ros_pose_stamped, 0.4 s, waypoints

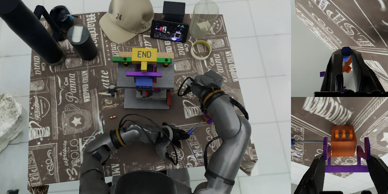R 290 -212 91, -22 -21 -95, 68 -73 0, 53. L 196 -131 39, 7 -80 -59, 58 52 -63, 11. Camera 103 1 873, 27 2 -96, 1 -100 -2
right_pose: {position: {x: 0.2896, y: -0.2117, z: 0.0907}, orientation: {x: 0.920, y: 0.362, z: -0.140, w: 0.057}}
right_gripper: {position: 0.0527}
left_pose: {position: {x: 0.1961, y: -0.1310, z: 0.0393}, orientation: {x: 0.255, y: 0.855, z: -0.419, w: 0.167}}
left_gripper: {position: 0.0113}

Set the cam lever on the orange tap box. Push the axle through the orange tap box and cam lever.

right_pose: {position: {x: 0.2855, y: -0.2114, z: 0.0862}, orientation: {x: 0.919, y: 0.360, z: -0.150, w: 0.058}}
right_gripper: {position: 0.0116}
left_pose: {position: {x: 0.1957, y: -0.1317, z: 0.0389}, orientation: {x: 0.253, y: 0.855, z: -0.421, w: 0.166}}
left_gripper: {position: 0.0000}
